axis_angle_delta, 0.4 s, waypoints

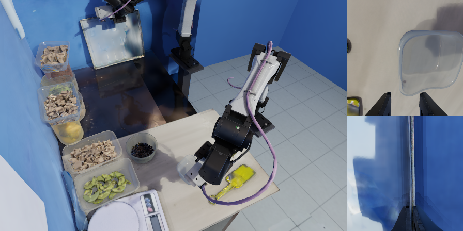R 312 -484 247, 17 -85 -49, -2 -50 86, 3. L 372 384 101, 5 -22 -97, 26 -94 23, 23. Camera 676 609 736, -40 -55 -74, -84 54 5

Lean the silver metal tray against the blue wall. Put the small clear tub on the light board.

right position: 0.0 -0.2 -0.4; rotation: -0.23 -0.81 0.53 1.9; gripper: 0.0
left position: 0.0 0.0 0.0; rotation: -0.43 0.90 0.00 0.1; gripper: 2.4
